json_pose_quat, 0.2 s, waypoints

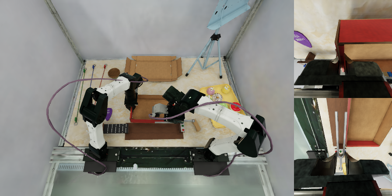R 154 -112 164, 2 30 -95, 100 -1 2, 26. L 258 139 68, -10 2 -100, -2 -100 -2, 8. Camera -162 0 960, 50 4 -87, 1 -100 -4
{"right": {"position": [0.154, -0.112, 0.164], "rotation": [0.098, -0.701, -0.697, -0.114], "gripper": 0.026}, "left": {"position": [0.258, 0.139, 0.068], "rotation": [0.008, -0.999, 0.011, 0.049], "gripper": 0.008}}

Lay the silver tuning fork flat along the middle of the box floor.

{"right": {"position": [0.148, -0.112, 0.164], "rotation": [0.108, -0.697, -0.701, -0.110], "gripper": 0.015}, "left": {"position": [0.225, 0.132, 0.075], "rotation": [-0.003, -0.999, -0.005, 0.033], "gripper": 0.000}}
